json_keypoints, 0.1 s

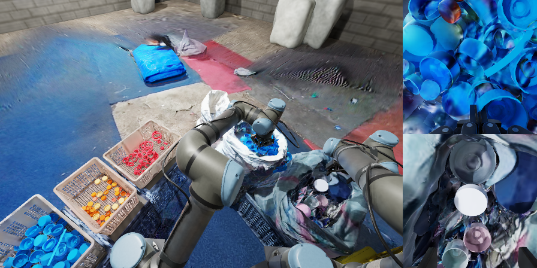R 378 -616 800, 0 0 -100, -43 -90 0, 87. L 558 -251 798, 0 1 -100, -28 -96 0, 4. Camera -91 61 1606, 67 3 -74, 5 -100 1
{"right": {"points": [378.3, -615.8, 920.5, 400.9, -567.0, 800.5, 354.8, -664.0, 800.5]}, "left": {"points": [558.1, -251.5, 918.3, 554.3, -262.5, 798.3, 561.0, -239.2, 798.4]}}

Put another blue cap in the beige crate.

{"right": {"points": [378.3, -615.8, 920.4, 400.9, -566.9, 800.5, 354.7, -664.1, 800.4]}, "left": {"points": [554.4, -236.8, 971.4, 551.8, -246.3, 851.4, 557.4, -226.9, 851.4]}}
